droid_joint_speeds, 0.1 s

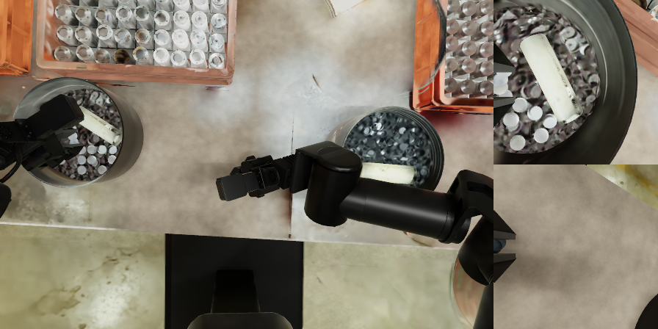R joints -42 -39 90 -111 -12 40 34, 250 3 22, -13 49 -86, 97 26 0, 15. L joints -5 73 -26 -127 19 65 -44, 333 346 129, 11 -18 -98, -86 -51 0, 26. Camera 301 15 867, -2 -4 -100, 1 -100 4

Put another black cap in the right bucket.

[0.00, 0.00, 0.00, 0.01, 0.00, 0.00, 0.00, 0.92, 0.20, 0.18, 0.27, -0.16, 0.23, -0.23, 0.03, 0.76]
